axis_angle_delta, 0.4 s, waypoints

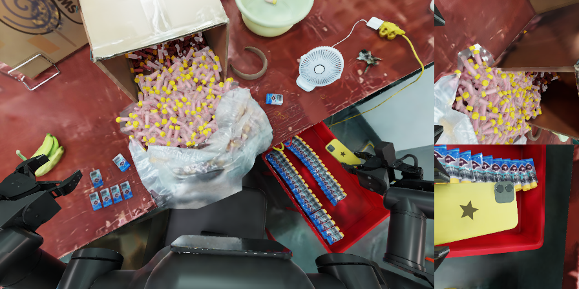R 308 -572 -34, 43 30 -85, 58 -81 1, 71. L 254 433 238, 75 -33 -57, -37 -93 4, 105. Camera 203 6 752, 20 0 -98, 2 -100 0

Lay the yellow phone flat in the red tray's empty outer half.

right position: -3.7 -2.4 -5.9; rotation: -0.02 0.05 -1.00 5.2; gripper: 5.5
